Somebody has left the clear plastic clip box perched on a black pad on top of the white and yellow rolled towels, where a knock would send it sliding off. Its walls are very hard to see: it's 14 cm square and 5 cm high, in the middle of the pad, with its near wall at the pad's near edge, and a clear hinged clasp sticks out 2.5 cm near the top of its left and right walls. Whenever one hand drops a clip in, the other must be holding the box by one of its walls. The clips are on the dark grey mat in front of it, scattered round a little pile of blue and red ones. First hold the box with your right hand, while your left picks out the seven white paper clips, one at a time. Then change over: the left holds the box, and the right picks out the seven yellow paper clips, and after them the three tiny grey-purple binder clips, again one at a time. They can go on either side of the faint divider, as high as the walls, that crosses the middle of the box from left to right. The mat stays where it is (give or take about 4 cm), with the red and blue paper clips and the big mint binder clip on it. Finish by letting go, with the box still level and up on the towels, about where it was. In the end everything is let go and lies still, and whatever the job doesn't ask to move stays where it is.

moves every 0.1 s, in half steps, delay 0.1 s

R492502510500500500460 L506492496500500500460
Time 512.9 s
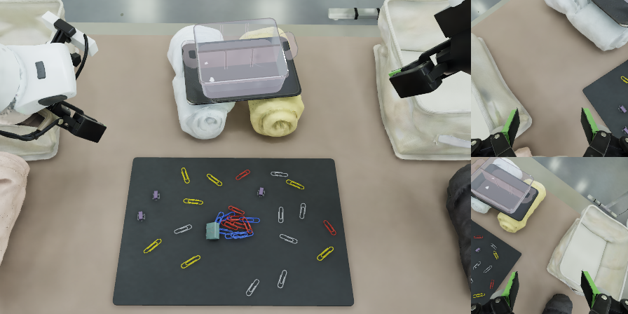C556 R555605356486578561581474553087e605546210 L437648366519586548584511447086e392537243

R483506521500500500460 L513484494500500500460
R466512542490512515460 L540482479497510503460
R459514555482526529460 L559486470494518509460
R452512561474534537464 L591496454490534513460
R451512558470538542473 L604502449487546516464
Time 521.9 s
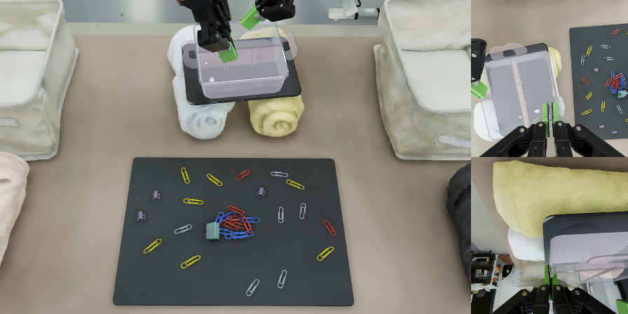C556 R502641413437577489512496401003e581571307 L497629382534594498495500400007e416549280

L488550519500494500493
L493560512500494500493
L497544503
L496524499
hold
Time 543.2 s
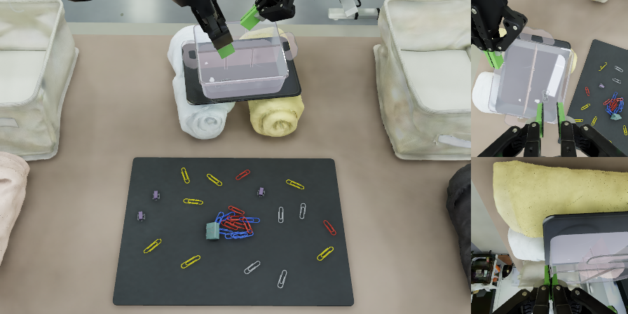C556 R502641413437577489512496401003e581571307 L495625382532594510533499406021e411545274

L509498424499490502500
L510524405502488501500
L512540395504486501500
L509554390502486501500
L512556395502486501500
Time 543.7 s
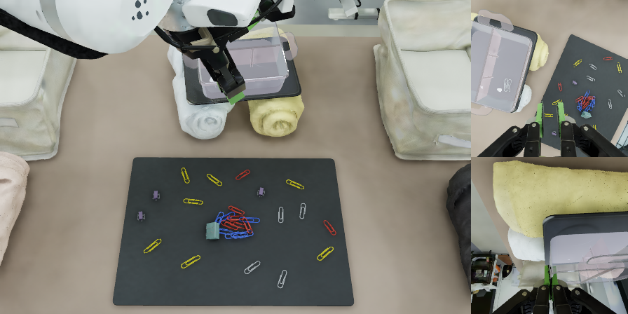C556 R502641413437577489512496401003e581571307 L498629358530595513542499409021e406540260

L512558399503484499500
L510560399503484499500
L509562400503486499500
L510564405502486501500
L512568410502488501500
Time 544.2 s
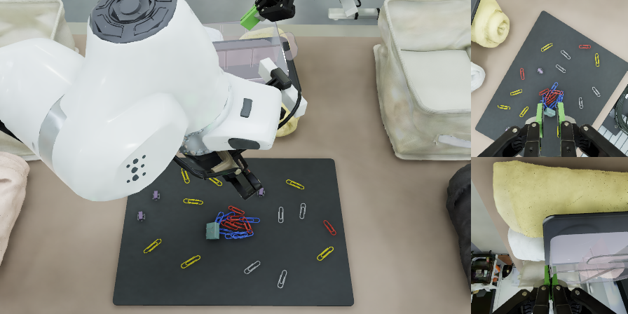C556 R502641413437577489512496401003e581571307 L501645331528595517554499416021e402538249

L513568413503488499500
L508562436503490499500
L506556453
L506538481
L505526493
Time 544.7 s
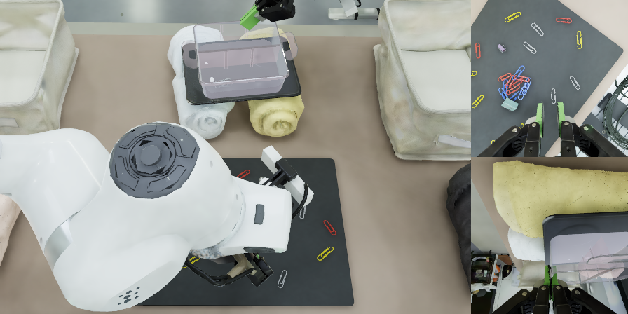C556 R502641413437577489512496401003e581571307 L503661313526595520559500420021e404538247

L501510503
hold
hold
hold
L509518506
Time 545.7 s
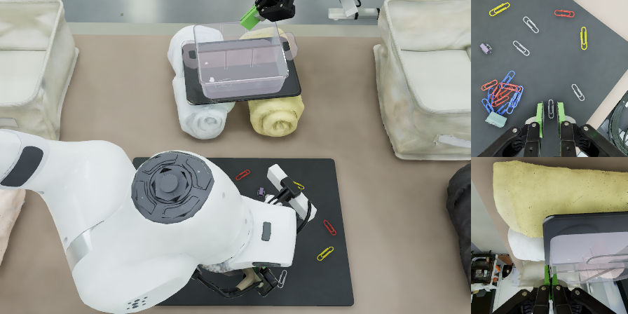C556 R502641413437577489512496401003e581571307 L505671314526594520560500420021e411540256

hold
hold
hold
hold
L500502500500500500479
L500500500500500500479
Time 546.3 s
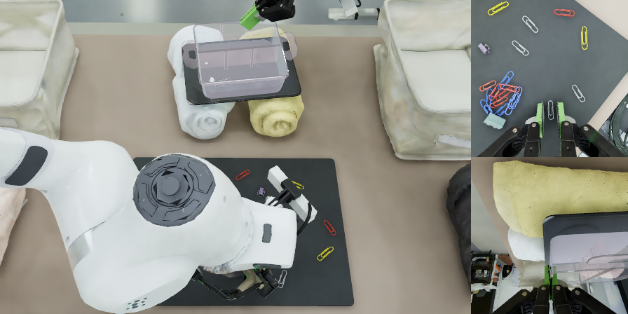C556 R502641413437577489512496401003e581571307 L506672314526594520560500420019e411540257

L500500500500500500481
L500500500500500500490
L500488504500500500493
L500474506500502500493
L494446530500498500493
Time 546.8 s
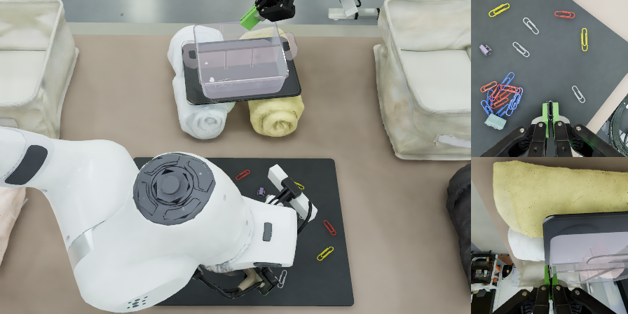C556 R502641413437577489512496401003e581571307 L506670314527594520560500420007e411540256

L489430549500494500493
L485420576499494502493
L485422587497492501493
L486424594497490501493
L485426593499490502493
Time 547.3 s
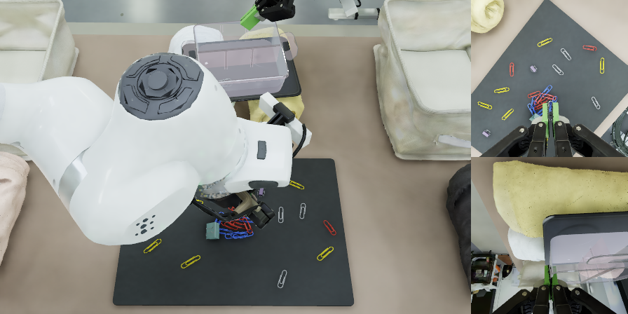C556 R502641413437577489512496401003e581571307 L503652332526594522565500424007e406539253

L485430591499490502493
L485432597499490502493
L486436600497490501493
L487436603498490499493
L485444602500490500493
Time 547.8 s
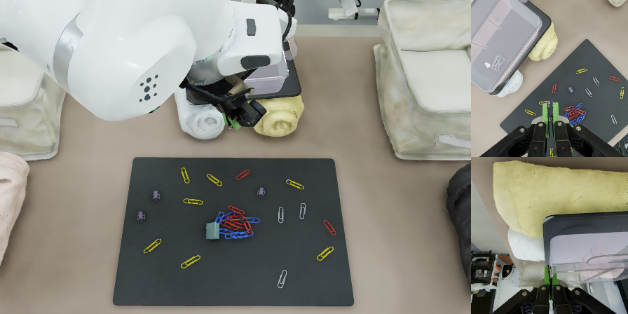C556 R502641413437577489512496401003e581571307 L499634358523594524573500431007e407540259

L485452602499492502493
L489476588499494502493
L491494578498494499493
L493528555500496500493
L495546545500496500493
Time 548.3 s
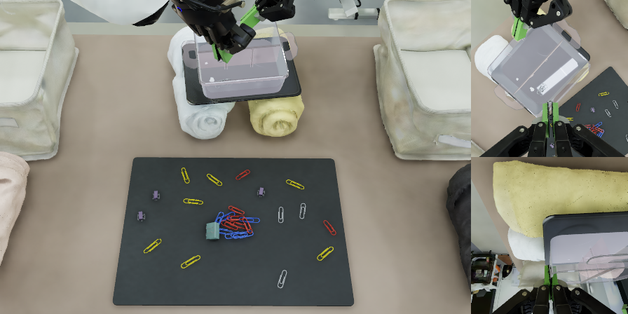C556 R502641413437577489512496401003e581571307 L495627381521594526578500437007e411544271

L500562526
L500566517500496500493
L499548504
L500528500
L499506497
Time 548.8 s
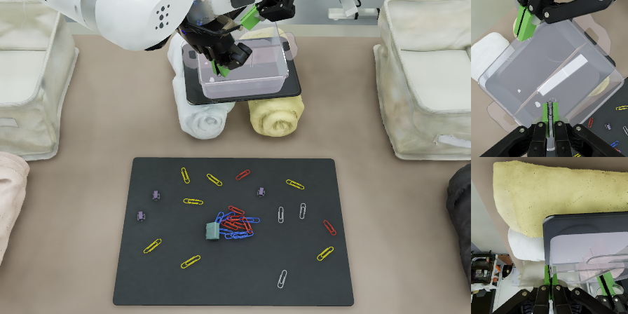C556 R502641413437577489512496401003e581571307 L494642387520594526579500439007e414548279

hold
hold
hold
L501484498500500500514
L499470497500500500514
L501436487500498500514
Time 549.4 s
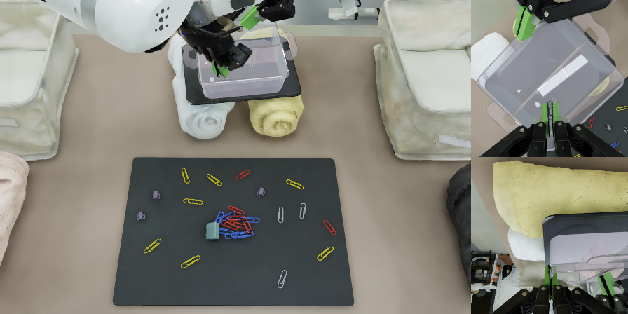C556 R502641413437577489512496401003e581571307 L494640387520594527579500439011e413547278

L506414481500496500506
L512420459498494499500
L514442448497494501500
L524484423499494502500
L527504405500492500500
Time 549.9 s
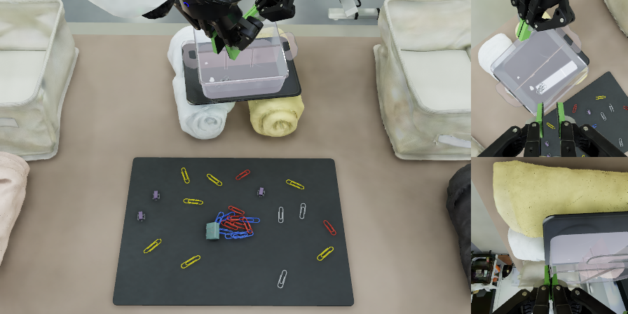C556 R502641413437577489512496401003e581571307 L497623378519594527582500443021e410543269

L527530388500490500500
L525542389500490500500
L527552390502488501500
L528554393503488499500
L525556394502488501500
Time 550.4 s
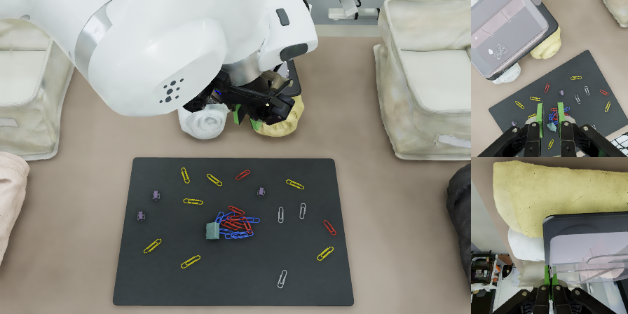C556 R502641413437577489512496401003e581571307 L505634346516594529588501452021e408540256

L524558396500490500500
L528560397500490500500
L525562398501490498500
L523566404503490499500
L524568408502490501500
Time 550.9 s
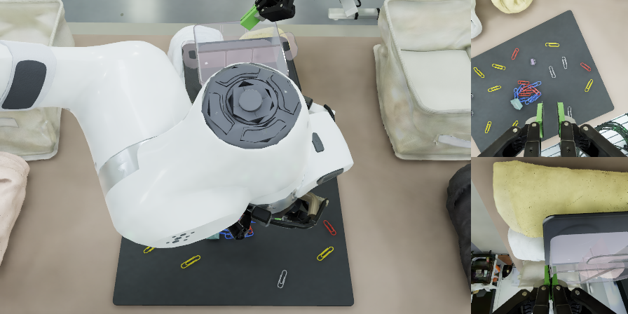C556 R502641413437577489512496401003e581571307 L512650319513594530592500460021e409539252

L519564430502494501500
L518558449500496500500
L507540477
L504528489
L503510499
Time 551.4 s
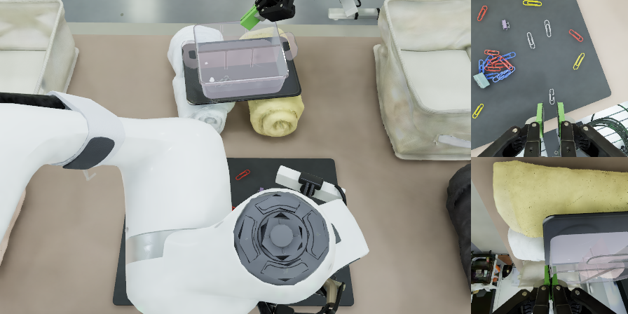C556 R502641413437577489512496401003e581571307 L515663307511594531593501463021e413540254

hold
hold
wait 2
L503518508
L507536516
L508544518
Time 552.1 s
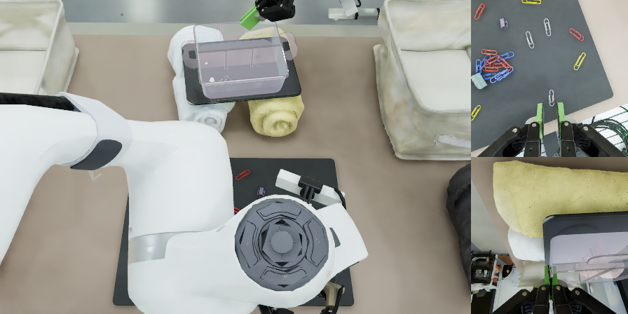C556 R502641413437577489512496401003e581571307 L515665307511594531593501463021e414541256

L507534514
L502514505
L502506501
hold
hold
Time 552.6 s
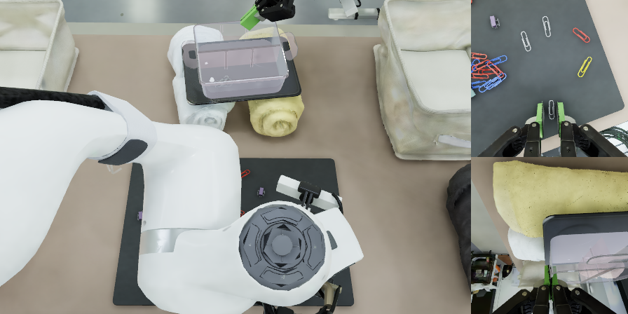C556 R502641413437577489512496401003e581571307 L516672309511594531593501463021e418543261

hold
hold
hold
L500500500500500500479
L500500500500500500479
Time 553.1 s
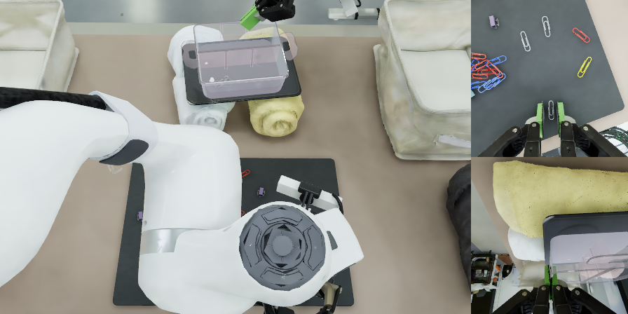C556 R502641413437577489512496401003e581571307 L516672309512594531593501463020e418543261

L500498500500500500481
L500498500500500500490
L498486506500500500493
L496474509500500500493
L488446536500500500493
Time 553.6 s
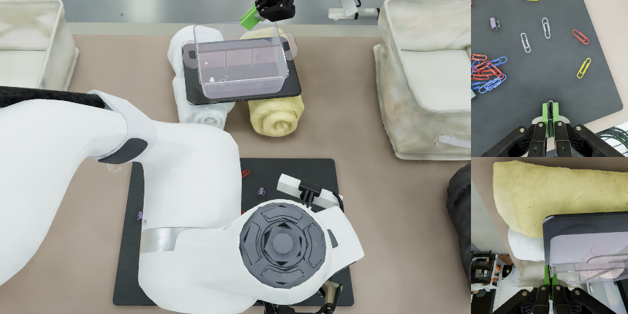C556 R502641413437577489512496401003e581571307 L516670310512594531593500463007e417543261

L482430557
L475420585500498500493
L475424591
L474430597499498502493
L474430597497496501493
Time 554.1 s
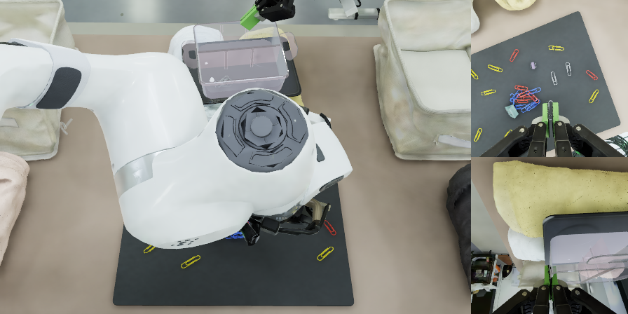C556 R502641413437577489512496401003e581571307 L510650332511594532594501465007e411540257

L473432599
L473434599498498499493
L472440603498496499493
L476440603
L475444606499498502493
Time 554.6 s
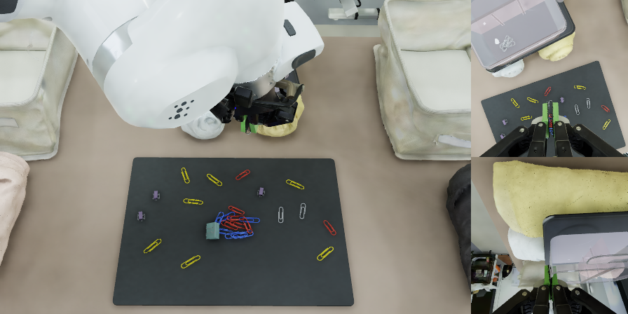C556 R502641413437577489512496401003e581571307 L503634357510594532595500469007e410541262

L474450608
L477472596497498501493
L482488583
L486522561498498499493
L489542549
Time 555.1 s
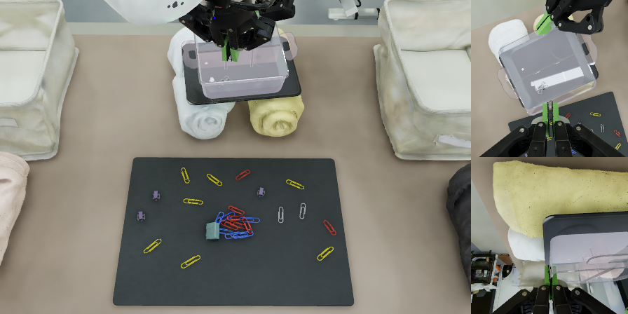C556 R502641413437577489512496401003e581571307 L496627383509594532596501471007e413546274

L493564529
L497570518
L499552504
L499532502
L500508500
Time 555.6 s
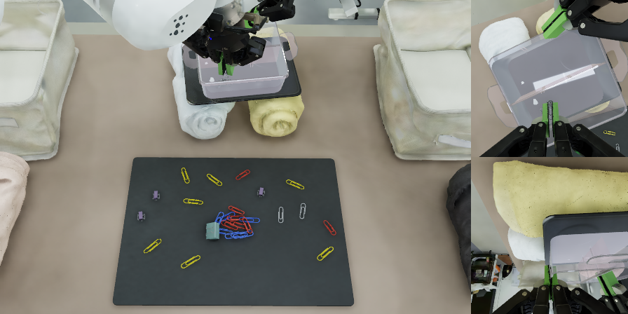C556 R502641413437577489512496401003e581571307 L495642387509594532596501471007e415549280

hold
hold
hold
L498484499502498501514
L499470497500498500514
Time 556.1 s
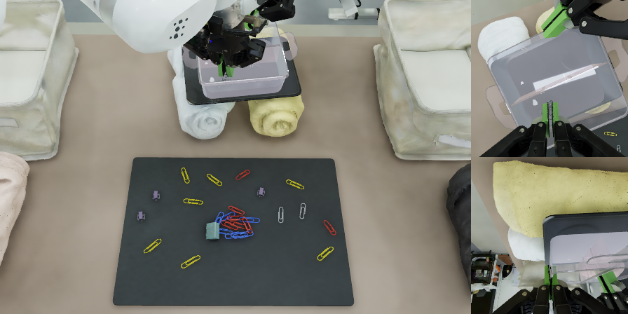C556 R502641413437577489512496401003e581571307 L495642387509594532596501472007e415549280

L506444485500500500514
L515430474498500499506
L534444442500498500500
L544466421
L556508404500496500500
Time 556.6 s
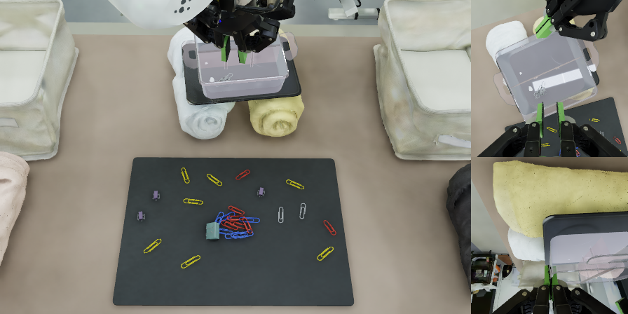C556 R502641413437577489512496401003e581571307 L500629380509594533596501473021e414546274

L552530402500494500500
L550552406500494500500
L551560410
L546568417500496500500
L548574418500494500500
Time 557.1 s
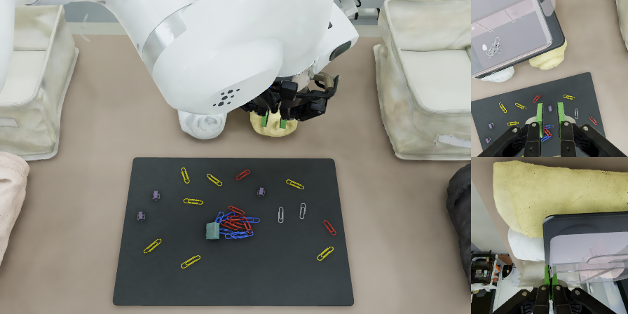C556 R502641413437577489512496401003e581571307 L515641353507594532597501477021e418545268

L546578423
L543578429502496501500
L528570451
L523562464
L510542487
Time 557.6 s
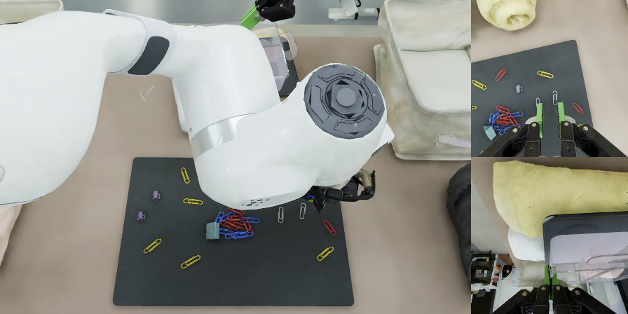C556 R502641413437577489512496401003e581571307 L525660336505594533598501480021e424548270

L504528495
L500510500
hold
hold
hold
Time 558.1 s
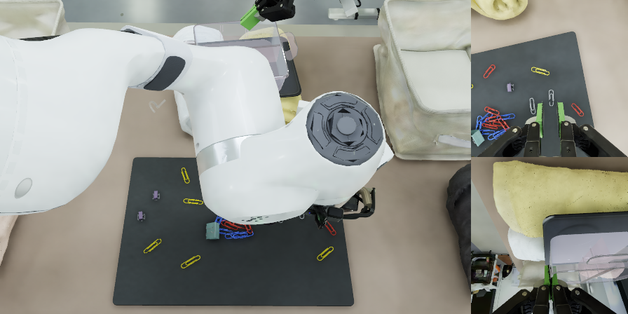C556 R502641413437577489512496401003e581571307 L525664335505594533598501480021e426549271

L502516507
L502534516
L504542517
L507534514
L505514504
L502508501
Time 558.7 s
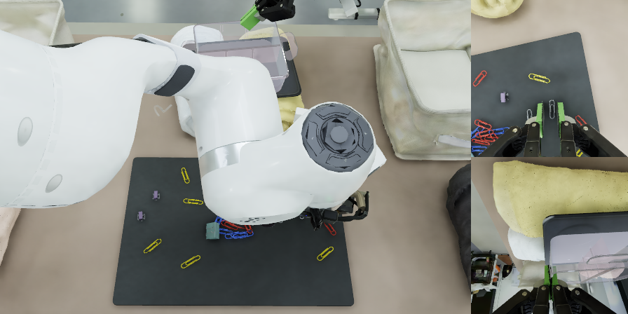C556 R502641413437577489512496401003e581571307 L526671338505594533598501480021e429552274

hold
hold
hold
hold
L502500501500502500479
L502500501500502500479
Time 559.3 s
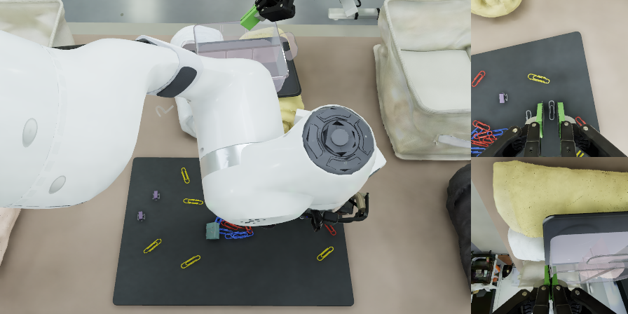C556 R502641413437577489512496401003e581571307 L526672338505594533598501480020e429552275

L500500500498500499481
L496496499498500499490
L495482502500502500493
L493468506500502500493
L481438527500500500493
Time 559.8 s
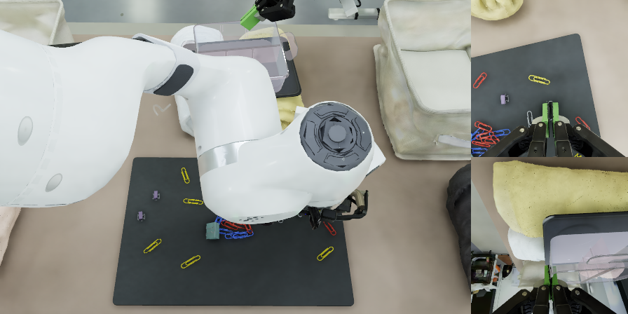C556 R502641413437577489512496401003e581571307 L526669339506594534598501479007e427551274

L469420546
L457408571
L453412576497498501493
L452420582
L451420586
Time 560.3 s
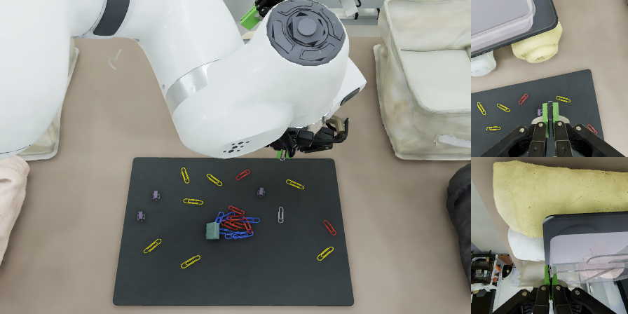C556 R502641413437577489512496401003e581571307 L515647358506594534598501481007e420547272

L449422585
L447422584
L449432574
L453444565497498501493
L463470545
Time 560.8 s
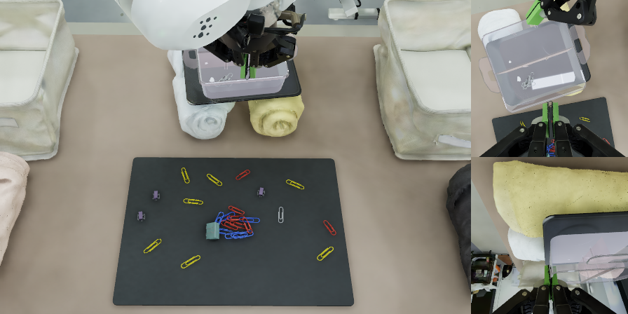C556 R502641413437577489512496401003e581571307 L501629379505594534598501482007e416546274

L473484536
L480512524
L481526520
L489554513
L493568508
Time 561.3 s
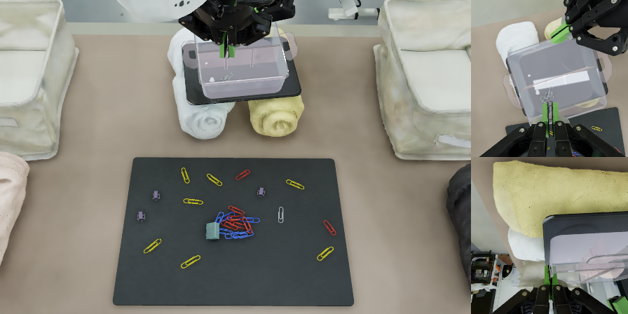C556 R502641413437577489512496401003e581571307 L495631386505594533598501482007e415547277

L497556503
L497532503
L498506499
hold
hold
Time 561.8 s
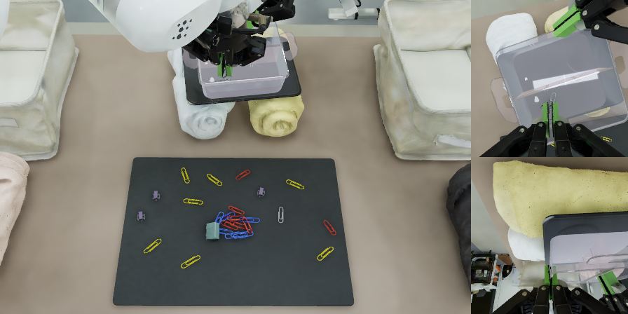C556 R502641413437577489512496401003e581571307 L495642387505594533598501482007e416549279

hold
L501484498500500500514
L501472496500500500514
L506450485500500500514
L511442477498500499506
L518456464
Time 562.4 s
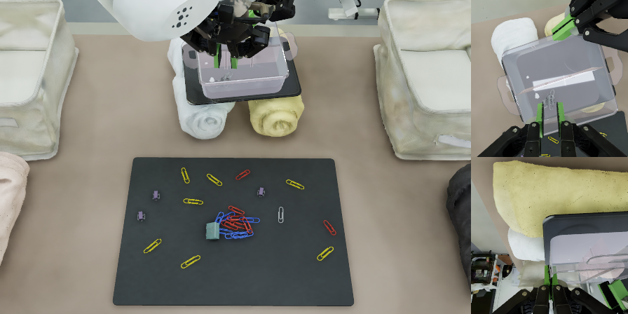C556 R502641413437577489512496401003e581571307 L495635386505594534598501482021e415547277

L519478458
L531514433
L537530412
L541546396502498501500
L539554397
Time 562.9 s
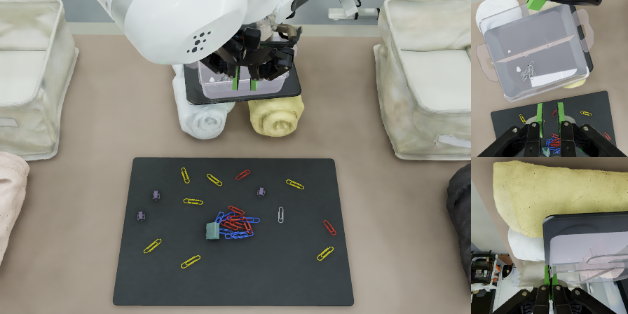C556 R502641413437577489512496401003e581571307 L503634369505594533598501482021e415545270

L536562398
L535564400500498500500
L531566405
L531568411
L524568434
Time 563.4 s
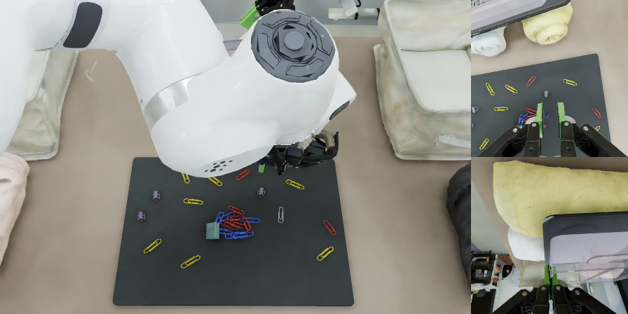C556 R502641413437577489512496401003e581571307 L513651342504594533599501484021e417544265

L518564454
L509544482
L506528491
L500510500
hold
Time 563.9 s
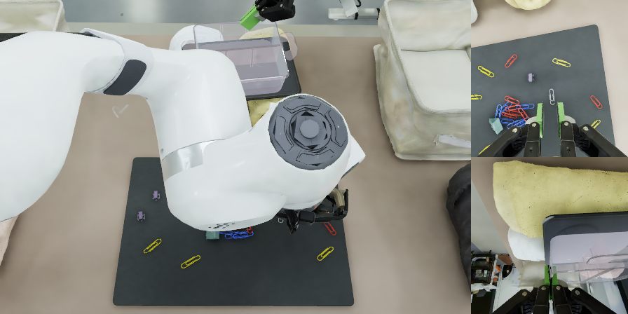C556 R502641413437577489512496401003e581571307 L516663333504594533599501484021e421546267

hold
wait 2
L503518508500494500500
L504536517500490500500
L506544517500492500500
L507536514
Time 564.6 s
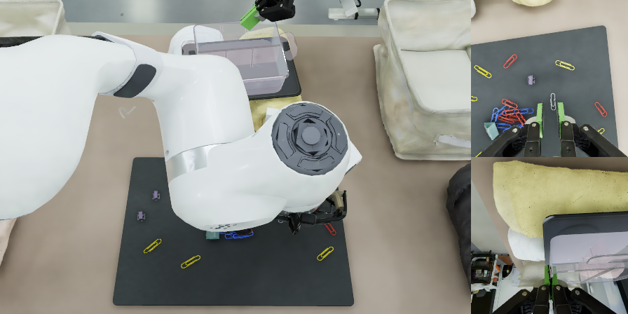C556 R502641413437577489512496401003e581571307 L516669336503594533599501489021e423547269

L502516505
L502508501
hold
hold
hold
